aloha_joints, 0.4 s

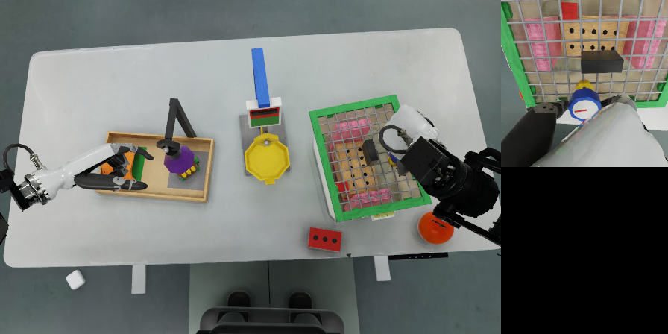R joints 98 -53 -18 107 -99 35 -18, 413 -268 126, 5 -25 -97, 99 17 1, 39, tips 31 95 226, 41 153 226, 11 109 168, -6 123 161, -22 138 155. L joints -35 75 -36 -95 48 -26 -18, 345 220 202, -12 -94 -33, 88 6 -48, 59, tips -48 83 231, -57 161 227, -16 105 170, 1 120 164, 17 134 159. Camera 160 -10 869, 29 5 -96, 1 -100 -5
[-0.607, 1.308, -0.629, -1.666, 0.839, -0.457, -0.321, 0.63, -0.048, 0.083, 0.231, -0.057, 0.161, 0.227, -0.016, 0.105, 0.170, 0.001, 0.120, 0.164, 0.017, 0.134, 0.159, 1.714, -0.920, -0.312, 1.869, -1.730, 0.616, -0.306, 0.41, 0.031, 0.095, 0.226, 0.041, 0.153, 0.226, 0.011, 0.109, 0.168, -0.006, 0.123, 0.161, -0.022, 0.138, 0.155]

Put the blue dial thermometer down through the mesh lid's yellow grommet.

[-0.607, 1.308, -0.629, -1.666, 0.839, -0.457, -0.321, 0.66, -0.047, 0.084, 0.231, -0.057, 0.161, 0.228, -0.016, 0.105, 0.170, 0.001, 0.120, 0.164, 0.017, 0.134, 0.159, 1.688, -0.907, -0.320, 1.866, -1.736, 0.595, -0.326, 0.23, 0.032, 0.094, 0.226, 0.041, 0.153, 0.226, 0.011, 0.109, 0.168, -0.006, 0.123, 0.161, -0.022, 0.138, 0.155]
